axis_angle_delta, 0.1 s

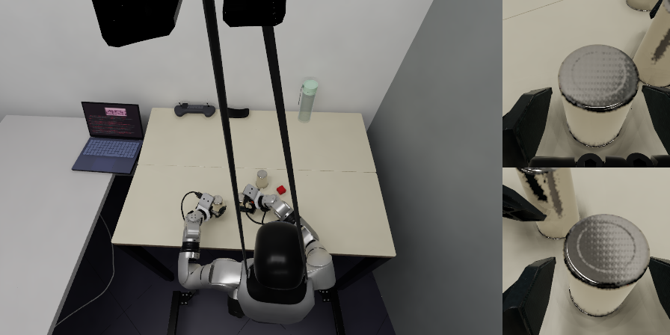R 339 108 53, 32 80 -51, 93 -37 0, 68. L 326 209 54, 73 -47 -50, -53 -85 2, 69. Camera -162 42 1031, 56 2 -83, 1 -100 -2

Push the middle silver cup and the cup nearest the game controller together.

right position: 0.0 0.0 0.0; rotation: 0.50 0.16 -0.85 0.1; gripper: 2.6
left position: 0.0 0.0 0.0; rotation: 0.99 -0.10 -0.01 0.5; gripper: 2.7
